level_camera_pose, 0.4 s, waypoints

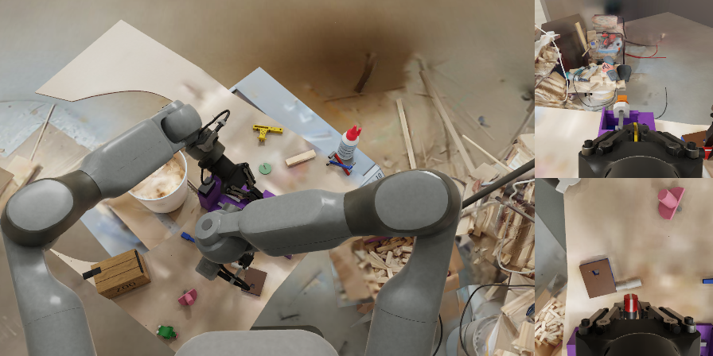R -60 1047 292, 7 99 14, -86 -1 51, 20. L 2 972 403, 69 60 -42, -52 0 -85, 7. Camera 1113, 1 90 44, 100 -1 0
R485762323507599514414499551020 L500743351569560458448500415007

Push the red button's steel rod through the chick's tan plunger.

R485762323506599514414498552000 L500745351569560458448500415006
